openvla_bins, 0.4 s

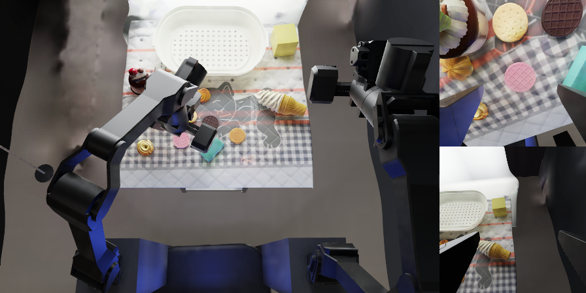R 249 -140 649, 1 -53 85, 100 3 1, 86. L -102 -27 863, -2 32 95, 89 44 -13, 86. Camera 862, 1 -31 -95

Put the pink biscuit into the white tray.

128 128 128 128 128 128 255 128 129 131 128 128 128 167
